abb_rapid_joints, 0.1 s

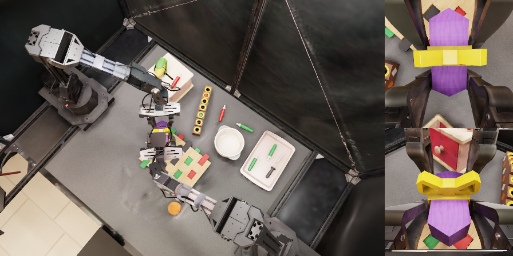R joints 8 30 7 -78 46 110, 79 90 99, 63 56 -54, 67 -75 1, 48. L joints 28 5 26 -20 57 -91, 106 114 94, -24 -20 -95, -65 76 0, 42. Camera -63 -174 1107, 22 18 -96, 61 -79 -1
T_ROB_R: MoveAbsJ [7.6,30.3,7.1,-77.8,45.7,110.0], vmax, fine, tool0;
T_ROB_R: g_MoveTo 48.3;
T_ROB_L: MoveAbsJ [27.7,5.0,25.6,-20.3,57.2,-91.2], vmax, fine, tool0;
T_ROB_L: g_MoveTo 41.9;

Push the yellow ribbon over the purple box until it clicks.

T_ROB_R: MoveAbsJ [6.8,30.6,6.6,-78.1,44.9,110.0], vmax, fine, tool0;
T_ROB_R: g_MoveTo 63.0;
T_ROB_L: MoveAbsJ [26.7,4.7,24.6,-21.1,56.6,-92.1], vmax, fine, tool0;
T_ROB_L: g_MoveTo 0.0;
